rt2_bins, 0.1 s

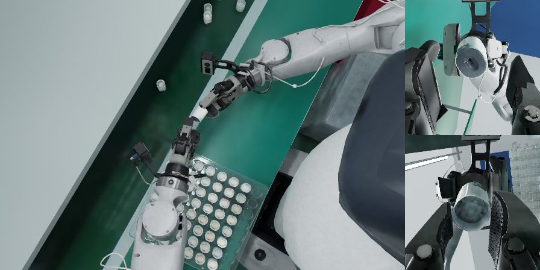R 368 -89 211, 42 90 13, -16 22 -96, 27. L 375 -24 228, 26 -93 -26, 15 -22 96, 46. Camera 266 103 1011, 9 -16 -98, -88 -48 0

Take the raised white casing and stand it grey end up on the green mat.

0 128 128 128 128 128 128 255 128 126 126 128 128 128 155
